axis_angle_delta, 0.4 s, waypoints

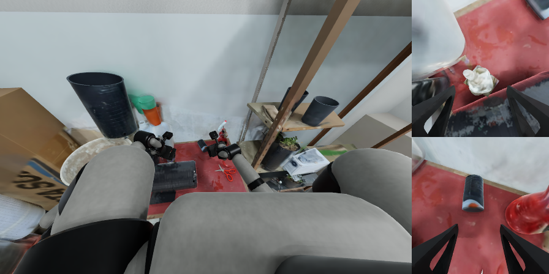R 538 14 90, 62 35 -70, 48 -88 -1, 66. L 466 283 119, 35 -11 -93, -30 -95 0, 81. Base. Camera 63 60 690, 69 0 -72, 0 -100 1

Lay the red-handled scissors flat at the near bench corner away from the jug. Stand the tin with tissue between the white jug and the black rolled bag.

right position: -8.6 -6.1 0.1; rotation: -0.44 0.81 -0.39 11.7; gripper: 6.1
left position: 0.4 0.1 -1.9; rotation: 0.23 0.97 -0.07 2.8; gripper: 8.2
base: 0.0 0.0 0.0
